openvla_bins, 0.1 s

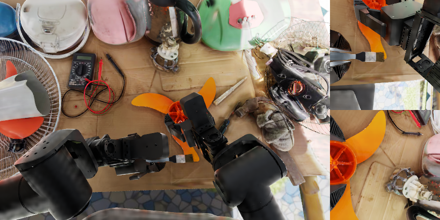R 42 4 842, -35 -38 85, 87 -47 14, 68. L -16 127 747, 52 21 83, 7 96 -29, 17. Camera 841, 0 -29 -96

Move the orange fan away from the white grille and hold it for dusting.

128 128 128 128 128 128 226 118 128 128 129 131 125 0
